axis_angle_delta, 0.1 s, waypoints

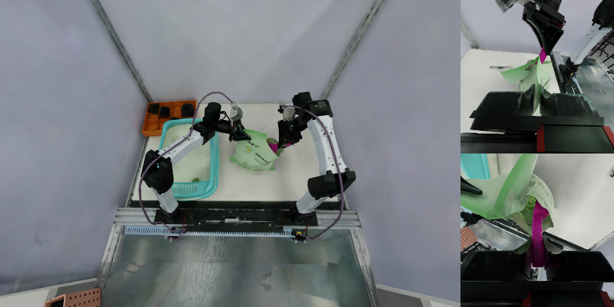R 269 -211 276, 17 35 -92, 28 -91 -30, 20. L 312 -66 280, -12 -98 -13, -98 10 16, 10. Camera -162 -7 970, 49 3 -87, 2 -100 -3

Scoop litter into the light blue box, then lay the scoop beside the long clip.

right position: -0.5 1.0 -1.1; rotation: 0.19 0.50 -0.84 35.4; gripper: 0.0
left position: 0.5 -0.4 -0.2; rotation: 0.20 -0.83 0.52 2.2; gripper: 0.0
